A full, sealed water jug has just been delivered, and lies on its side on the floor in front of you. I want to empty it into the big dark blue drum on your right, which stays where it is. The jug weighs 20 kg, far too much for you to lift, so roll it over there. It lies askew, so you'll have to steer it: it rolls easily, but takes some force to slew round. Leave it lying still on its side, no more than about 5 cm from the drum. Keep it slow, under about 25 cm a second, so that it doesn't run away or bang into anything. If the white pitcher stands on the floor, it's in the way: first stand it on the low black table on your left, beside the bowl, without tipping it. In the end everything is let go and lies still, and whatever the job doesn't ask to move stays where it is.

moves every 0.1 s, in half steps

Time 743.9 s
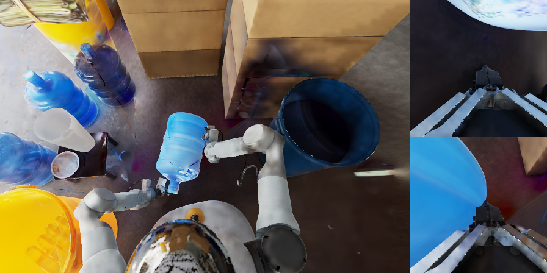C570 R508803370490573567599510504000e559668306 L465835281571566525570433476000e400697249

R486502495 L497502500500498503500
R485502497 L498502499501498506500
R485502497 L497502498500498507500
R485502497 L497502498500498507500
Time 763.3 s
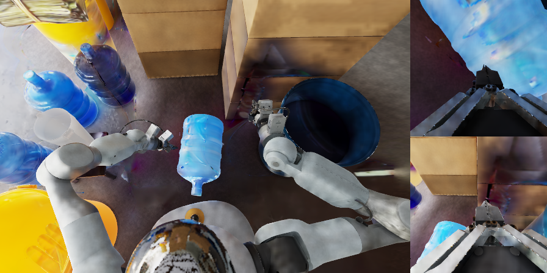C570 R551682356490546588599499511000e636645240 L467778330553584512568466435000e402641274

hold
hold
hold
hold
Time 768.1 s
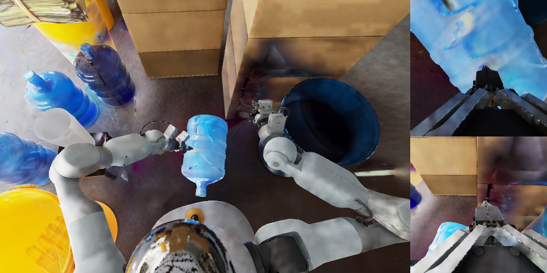C570 R551682356490546588599499511000e636645240 L489776328554584511567466435000e405646276

L536494491e502512501
L538494490e501516498
L543494491
L541494490
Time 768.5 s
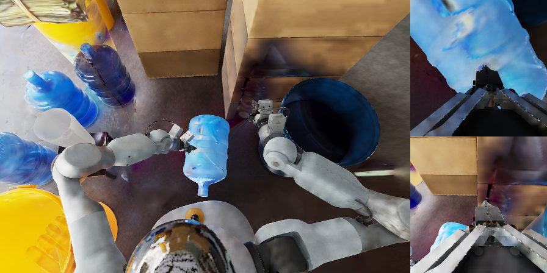C570 R551682356490546588599499511000e636645240 L495774328553584511568466435000e406647276

L545496488
L550496488
L549496485e508520503
L540498484e504522501
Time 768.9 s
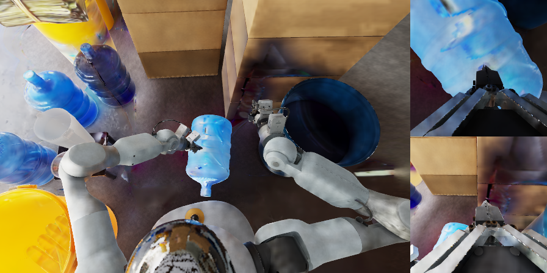C570 R551682356490546588599499511000e636645240 L502772328553584512567466434000e409648278

L536500486
L545500485
L500500500500500500500
L500500500500500500500
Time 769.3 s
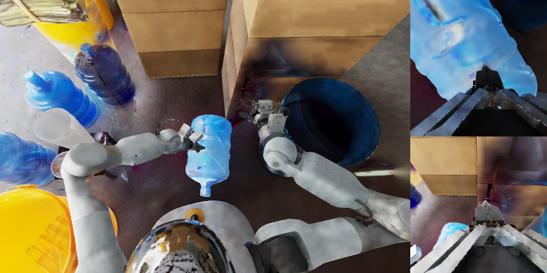C570 R551682356490546588599499511000e636645240 L505771328553584512568466435000e410649278

L483506500
L494502501
hold
hold
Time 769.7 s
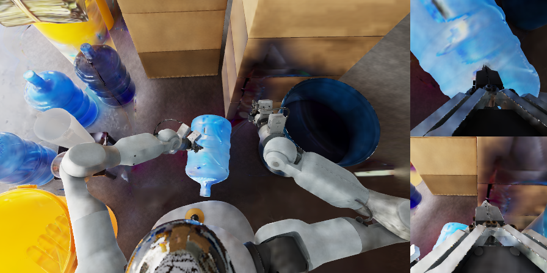C570 R551682356490546588599499511000e636645240 L504772328552584512569467435000e409649278

hold
hold
L503502500498502499500
L506502499498504496500
L510502500
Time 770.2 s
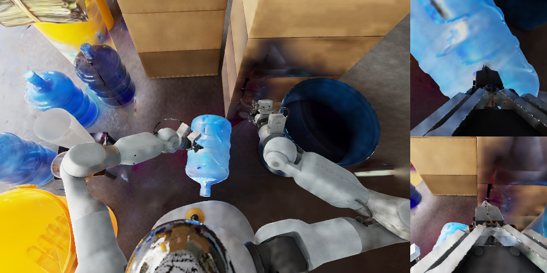C570 R551682356490546588599499511000e636645240 L504772329553584511567466435000e409649278

L512504496
L515504496
L519504497
L523504494e503518500
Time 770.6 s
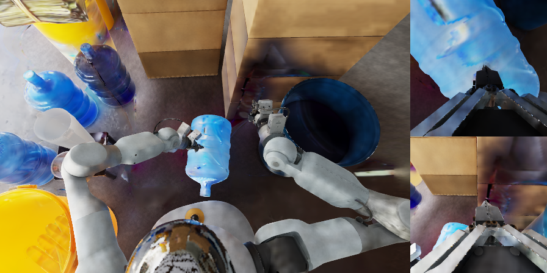C570 R551682356490546588599499511000e636645240 L504772329553584511568466435000e410649278

L500500500
L500500500500500500500
L493504500
L494504498
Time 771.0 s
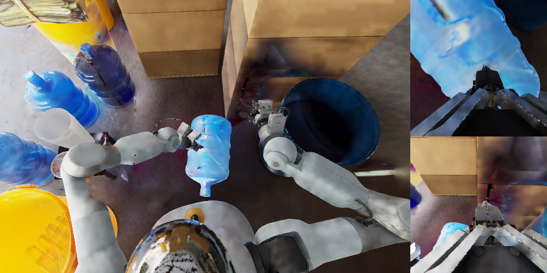C570 R551682356490546588599499511000e636645240 L503772329553584511568466434000e409650278

L496502499
hold
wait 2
L491496496
L479490495500500497500
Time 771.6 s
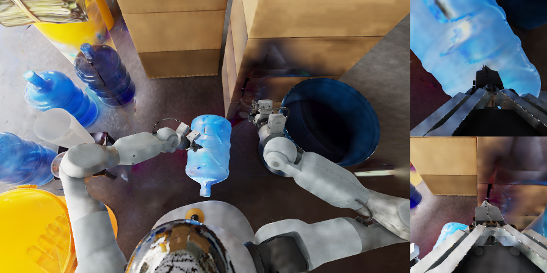C570 R551682356490546588599499511000e636645240 L502771329553584511567466435000e407650277

L460492494
L445498496
L440512492
L440522492
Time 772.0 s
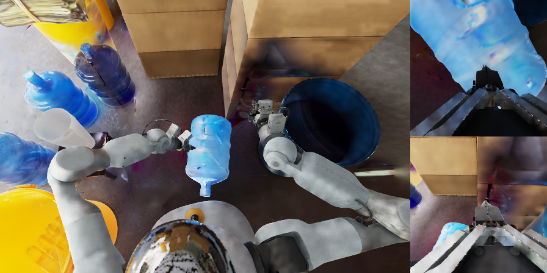C570 R551682356490546588599499511000e636645240 L493772328554584511567465435000e402648274

L445534491
L448544491
L458552490
L464554492
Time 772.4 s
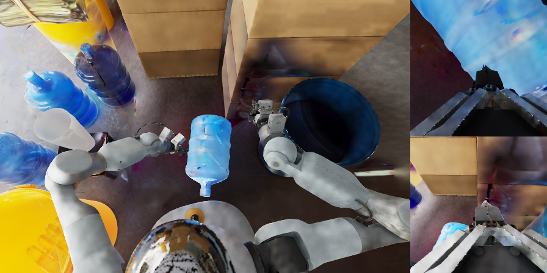C570 R551682356490546588599499511000e636645240 L482781326554583511567465434000e399652271

L480546493
L493536495
L509520497
L517508497
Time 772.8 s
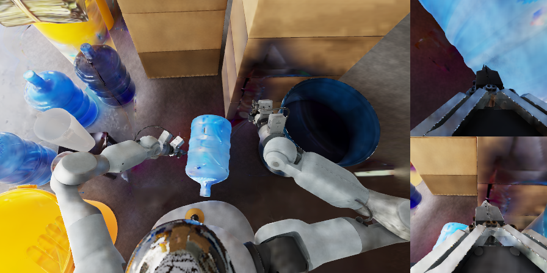C570 R551682356490546588599499511000e636645240 L481787325554584511567465435000e400656271

L520498499
L522494500
L527492497
L527492497
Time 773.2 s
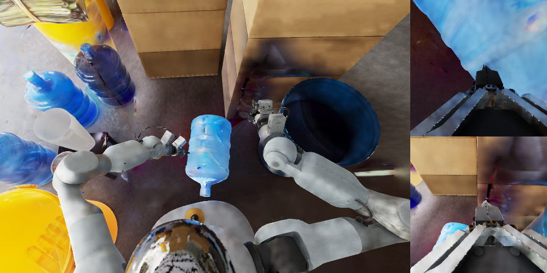C570 R551682356490546588599499511000e636645240 L484787325553584511568466435000e401657272

L531488497
L538484497
L547480496
L555476494500504493500
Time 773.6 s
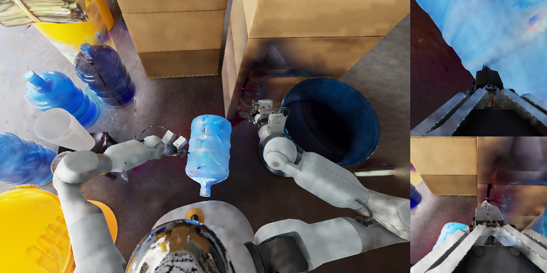C570 R551682356490546588599499511000e636645240 L483787325550586511569468436000e401656273

L562472495500504493500
L572468494501504491500
L581466493501504488500e511506505
L588464493501504488500e513508506
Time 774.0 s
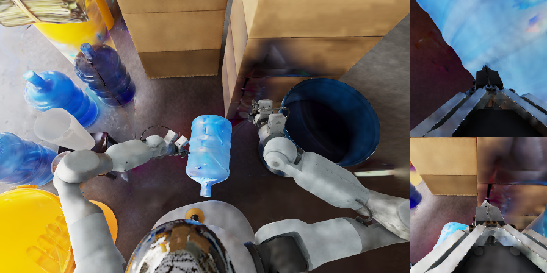C570 R551682356490546588599499511000e636645240 L485785325549586511570468436000e402655273

L591464492501504488500
L500500500500500500500
L500500500
L503502502
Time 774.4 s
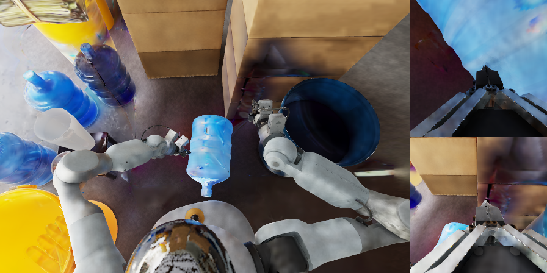C570 R551682356490546588599499511000e636645240 L485785325548587511571469436000e402655273

L507500500
L514496498
L525492496
L523494494
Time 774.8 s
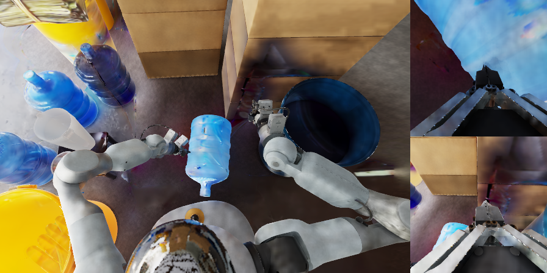C570 R551682356490546588599499511000e636645240 L485785326549587512570469436000e402655273

L513498495
L513498495
L513498495
L513498495
L511490495500502490500
L505484496498506482500
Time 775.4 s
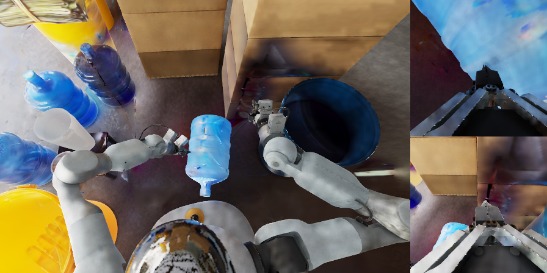C570 R551682356490546588599499511000e636645240 L485784325552584511568466435000e401656272

L506478495496510475500
L503476500497510473500
L505478503497510473500
L503482507497508473500
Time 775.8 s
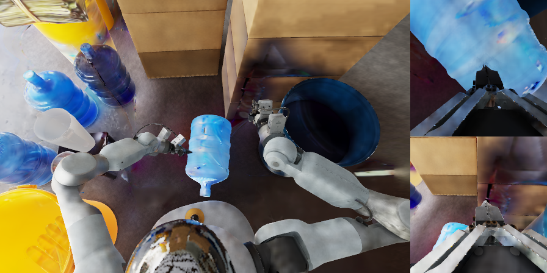C570 R551682356490546588599499511000e636645240 L488778324569572503554451431000e400659271

L507486507498508472500
L511488505499510473500
L513494506498510474500
L514496508497508476500
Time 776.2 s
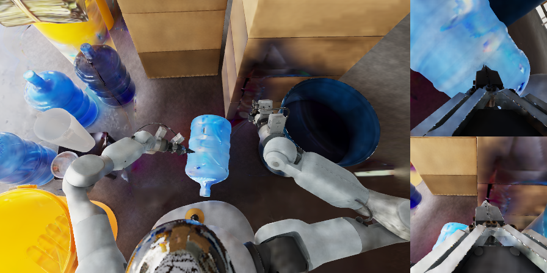C570 R551682356490546588599499511000e636645240 L492775323583556495537440429000e403666270

L511504508499504487500
L510506510
L526496501
L537494492
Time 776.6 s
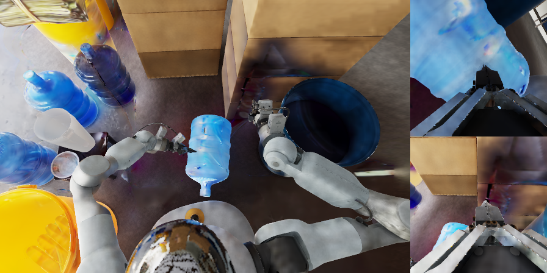C570 R551682356490546588599499511000e636645240 L494776324584554495535439429000e405670271

L556492483
L575488477
L583488472
L577492473
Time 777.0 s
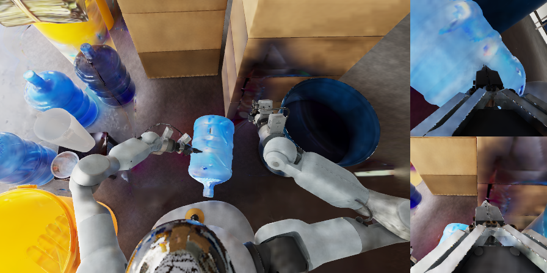C570 R551682356490546588599499511000e636645240 L505773322585553496535439428000e406669271

L543500476e504510498
L518502488e495510494
L513500499
L517496500
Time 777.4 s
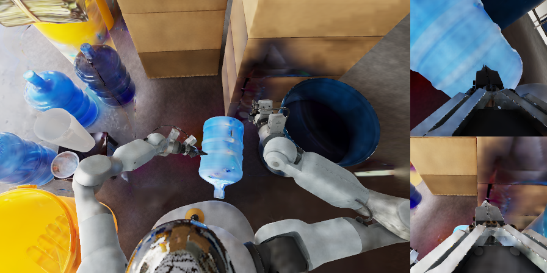C570 R551682356490546588599499511000e636645240 L510773320585553495534439428000e407670272

L516498499
L513498499
L513498499
L513498499
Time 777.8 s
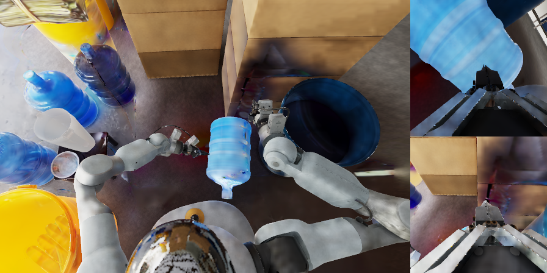C570 R551682356490546588599499511000e636645240 L513772319585553495534439428000e408670272

L512498501
L510498500e496510495
L508498499e495510494
L507500500
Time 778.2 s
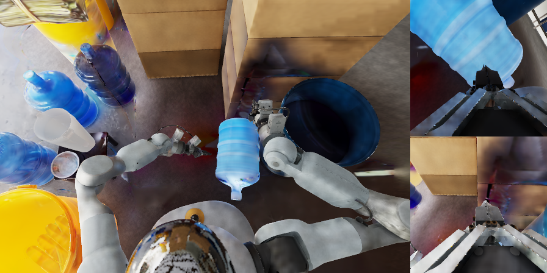C570 R551682356490546588599499511000e636645240 L515772319585553494534439428000e408672272

hold
hold
hold
hold
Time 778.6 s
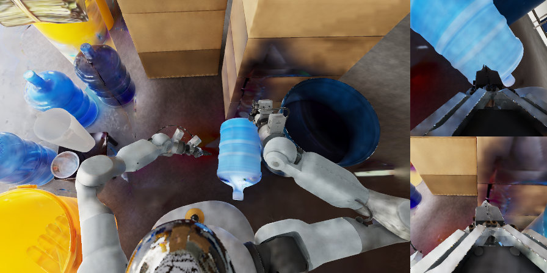C570 R551682356490546588599499511000e636645240 L515772319585553495534439429000e408672272

hold
hold
hold
hold
